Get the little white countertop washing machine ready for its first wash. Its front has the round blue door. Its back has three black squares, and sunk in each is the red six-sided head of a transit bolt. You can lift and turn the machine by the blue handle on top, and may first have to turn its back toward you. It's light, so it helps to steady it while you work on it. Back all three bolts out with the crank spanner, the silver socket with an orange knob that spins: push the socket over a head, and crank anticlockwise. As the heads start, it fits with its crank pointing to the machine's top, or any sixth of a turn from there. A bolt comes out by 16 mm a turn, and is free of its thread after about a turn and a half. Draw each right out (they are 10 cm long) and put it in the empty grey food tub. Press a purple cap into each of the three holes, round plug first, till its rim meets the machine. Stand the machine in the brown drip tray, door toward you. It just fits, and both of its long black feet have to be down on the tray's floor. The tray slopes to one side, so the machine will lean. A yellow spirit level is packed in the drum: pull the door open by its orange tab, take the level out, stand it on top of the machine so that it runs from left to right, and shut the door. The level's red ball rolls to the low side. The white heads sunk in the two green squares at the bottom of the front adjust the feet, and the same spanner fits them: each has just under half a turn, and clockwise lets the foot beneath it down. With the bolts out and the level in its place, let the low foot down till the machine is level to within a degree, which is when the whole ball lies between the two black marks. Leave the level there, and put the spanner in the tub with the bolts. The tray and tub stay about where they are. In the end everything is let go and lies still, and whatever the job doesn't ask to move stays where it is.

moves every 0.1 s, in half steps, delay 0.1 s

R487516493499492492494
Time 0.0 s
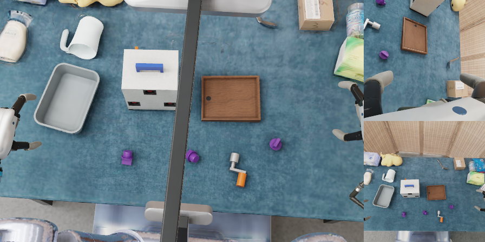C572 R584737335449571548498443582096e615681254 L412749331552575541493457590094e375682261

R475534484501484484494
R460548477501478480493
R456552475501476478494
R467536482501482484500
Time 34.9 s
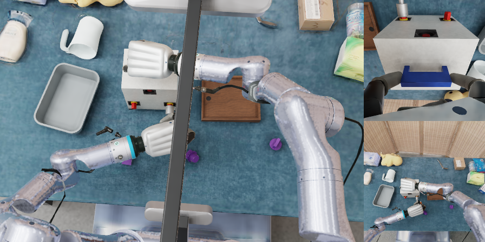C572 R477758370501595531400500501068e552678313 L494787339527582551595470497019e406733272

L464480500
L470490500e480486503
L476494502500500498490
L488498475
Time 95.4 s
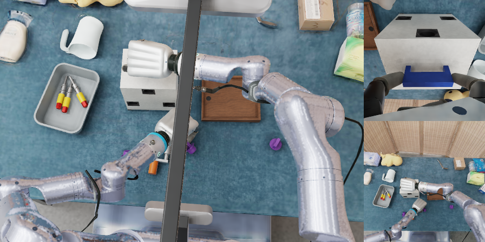C572 R477758371500595531400500501069e552678313 L500802332522594473558509581006e411731285

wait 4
L498476500500494498498
L496450502500490496498
L488462505495478492498
L479490509493468490498e499508480
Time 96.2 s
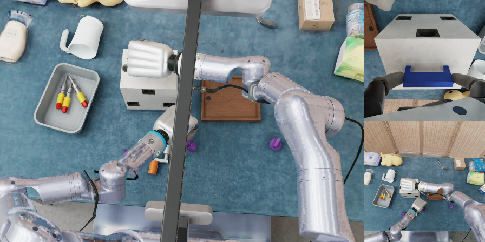C572 R477758371500595531400500501069e552678313 L499795332528593474551508585006e411731284

L476500508491462489498e503512478
L478498505493464490498
L478498505493464490498
L478498507493464488498
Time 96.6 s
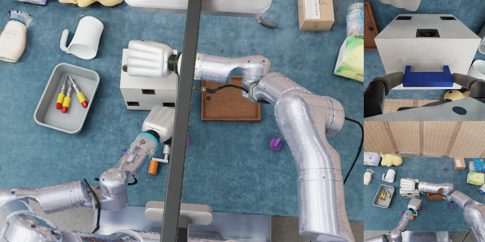C572 R477758371500595531400500501069e552678313 L494796334541589478527511596006e412733279

L479496509493464488498e510506497
L478496507491464489498e509500511
L476496508493466492498
L476498508491464491498
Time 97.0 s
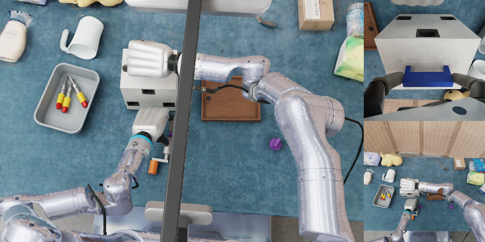C572 R477758371500595531400500501069e552678313 L489795336553584486502515599006e414735277

L479496509491464489498e514504505
L479496509493462488498e513500517
L477496510493466490498
L478498507491466489498
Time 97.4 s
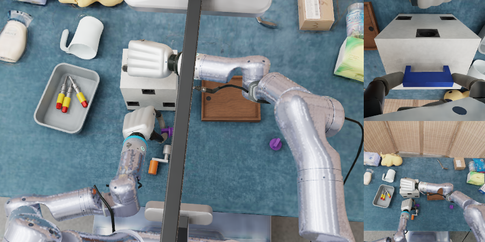C572 R477758371500595531400500501069e552678313 L484794339562578497478521595006e418737277

L476498508491462489498
L478498507491462489498e517500519
L478498507493464488498e512494531
L478498507493466490498
